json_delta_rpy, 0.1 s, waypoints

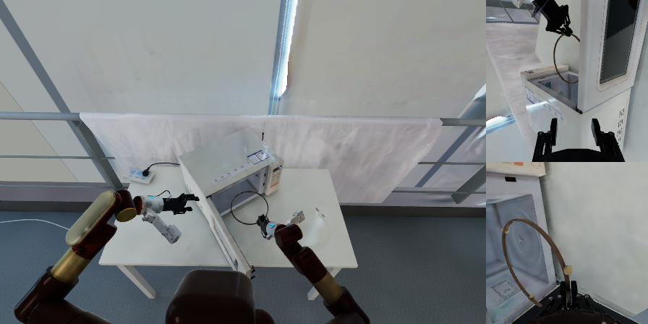R 499 -129 159, 59 31 -75, -67 -34 -66, 6. L 474 146 348, 43 -66 -62, -30 54 -79, 50. Camera -52 -39 1168, 68 -1 -74, 0 -100 2

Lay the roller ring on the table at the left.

{"right": {"position": {"x": -13.7, "y": -5.3, "z": 30.4}, "rotation": {"roll": 0.7, "pitch": -1.8, "yaw": -1.0}, "grip": 0.00}, "left": {"position": {"x": 0.7, "y": -22.1, "z": -3.1}, "rotation": {"roll": -0.9, "pitch": 1.6, "yaw": -1.2}}}
